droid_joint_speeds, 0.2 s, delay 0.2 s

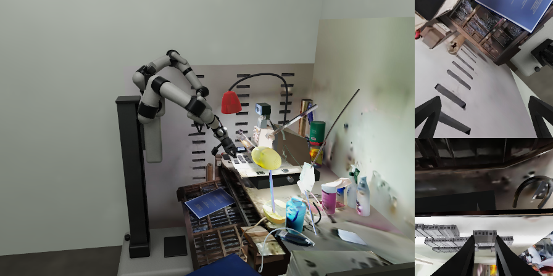R joints -68 37 -92 -101 -64 -3 -51, 456 -71 131, 50 -2 -87, 4 100 0, 20. L joints -117 34 -127 -103 105 41 -7, 307 176 225, 1 1 -100, -71 -70 -1, 89. Camera 27 -1746 872, 15 93 -34, 99 -16 0

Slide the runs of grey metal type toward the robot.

[0.02, 0.02, -0.01, 0.00, -0.02, 0.01, 0.01, 0.82, 0.00, 0.00, 0.00, 0.00, 0.00, 0.00, 0.00, 0.01]
